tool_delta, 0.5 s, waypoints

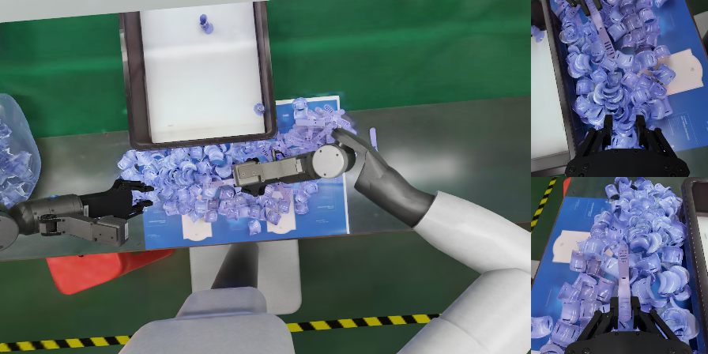R -62 672 -7, -77 62 -15, -19 -1 98, 14. L -260 624 -41, 59 80 12, -18 27 -95, 28. Camera 774, 1 100 0, 100 -1 0

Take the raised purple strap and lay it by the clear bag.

R534493511490516509486 L549474549497525460499
